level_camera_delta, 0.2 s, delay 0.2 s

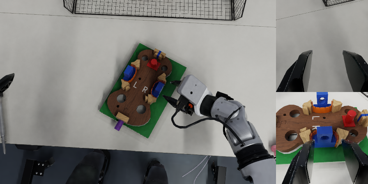R 83 727 175, -73 52 45, 51 -2 86, 37. L -323 670 203, 34 61 71, 92 -3 -40, 41. Camera 823, 0 97 23, 100 0 0

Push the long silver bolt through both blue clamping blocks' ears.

R542477475500521502523 L478527494479480502499
